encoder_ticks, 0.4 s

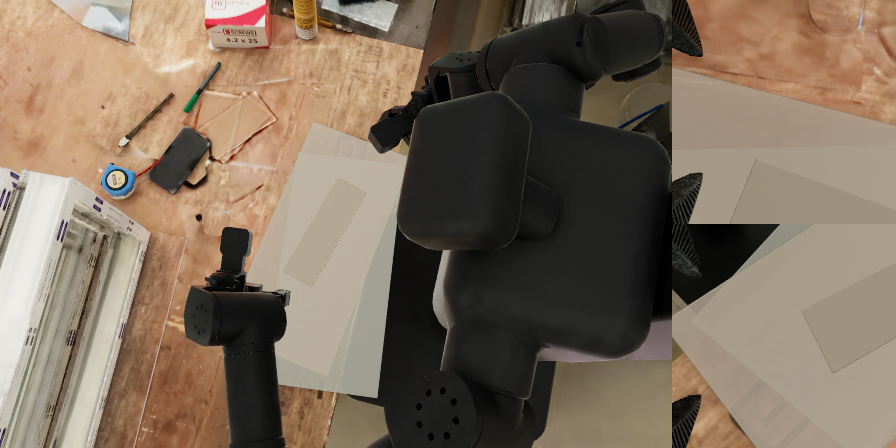R joints 46 -35 9 -150 26 71 43, 146 -239 15, 18 20 -96, 74 -68 0, 95. L joints -51 42 -76 -113 15 68 -44, 356 100 20, -5 -25 -97, -99 -12 8, 95. Camera 164 205 1202, 6 -23 -97, -97 -25 0
2571,1645,2154,342,2348,2856,2533,95,1471,2526,1179,761,2223,2824,1544,95

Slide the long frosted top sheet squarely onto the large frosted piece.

2560,1662,2160,395,2339,2816,2514,95,1498,2522,1169,798,2213,2785,1562,95
